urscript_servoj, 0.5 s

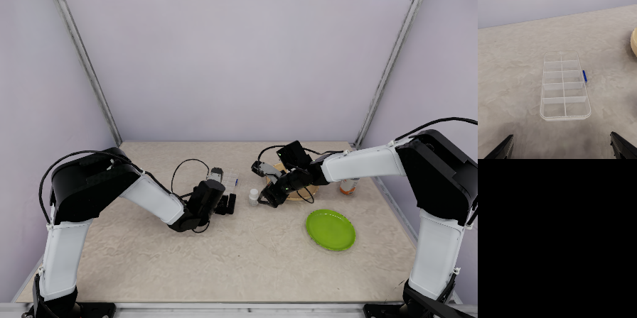R joints 39 109 66 -11 -11 -15, 351 -88 70, 34 52 -78, -84 55 0, 66. L joints -51 121 55 30 -34 -19, 379 73 39, 86 -20 -48, -24 -97 -3, 91. Camera -175 0 653, 77 0 -63, 0 -100 0
servoj([0.6724, 1.9019, 1.1483, -0.1977, -0.1875, -0.2619]) # right
rq_move(71) # right
servoj([-0.8971, 2.1032, 0.9596, 0.5227, -0.5957, -0.3374]) # left
rq_move(0) # left

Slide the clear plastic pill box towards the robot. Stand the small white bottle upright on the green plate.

servoj([0.6807, 1.9110, 1.1645, -0.1855, -0.1972, -0.2665]) # right
rq_move(72) # right
servoj([-0.8967, 2.1068, 0.9863, 0.5393, -0.6083, -0.3323]) # left
